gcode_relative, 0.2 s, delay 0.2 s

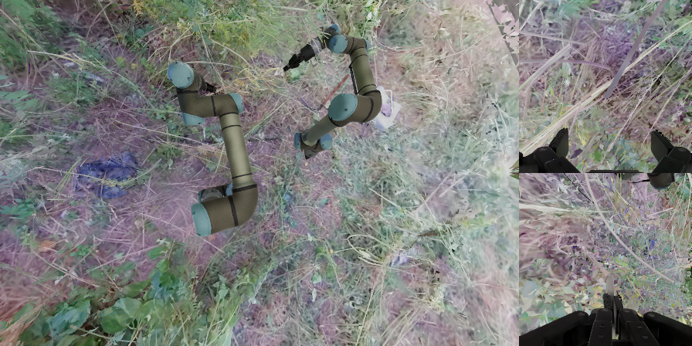R 506 -262 324, 0 82 -57, 0 57 82, 5. L 539 259 408, 33 -34 -88, 70 71 -1, 87. Camera 64 443 1243, -3 -26 -97, -48 -84 24

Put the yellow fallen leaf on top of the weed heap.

T1 G91 G1 X0.0 Y0.0 Z0.0 A0.0 B0.0 C0.0 S0.3
T2 G91 G1 X-25.0 Y34.7 Z-3.2 A0.4 B0.5 C4.5 S87.6
